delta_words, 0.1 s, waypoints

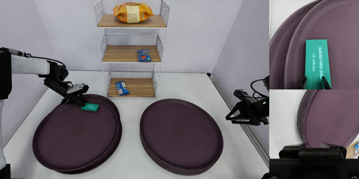R 388 440 325, -48 85 20, -86 -50 8, 33. L -253 515 475, 70 71 -10, -17 3 -98, 21. Camera 589, 1 66 75, 100 -1 0

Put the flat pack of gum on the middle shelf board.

R right 0 ccw 1 open 1 L left 2 down 13 near 3 tipnear 2 tipleft 1 close 1
